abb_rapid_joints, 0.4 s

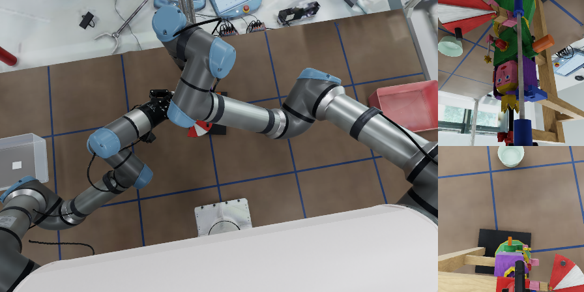R joints 51 -3 82 -145 117 144, 536 -12 517, -2 -16 -99, -99 16 -1, 18. L joints -46 -124 -122 -123 -103 153, 497 61 504, 52 -70 -50, 81 59 1, 19. Camera 155 -8 1347, 18 -3 -98, -18 -98 -1
T_ROB_R: MoveAbsJ [51.1,-3.4,81.9,-145.4,116.5,143.8], vmax, fine, tool0;
T_ROB_R: g_MoveTo 17.7;
T_ROB_L: MoveAbsJ [-45.7,-123.6,-122.5,-123.4,-102.8,153.3], vmax, fine, tool0;
T_ROB_L: g_MoveTo 18.5;

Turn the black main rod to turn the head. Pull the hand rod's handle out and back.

T_ROB_R: g_MoveTo 0.0;
T_ROB_L: MoveAbsJ [-47.5,-125.6,-124.7,-119.5,-104.5,152.9], vmax, fine, tool0;
T_ROB_L: g_MoveTo 0.0;
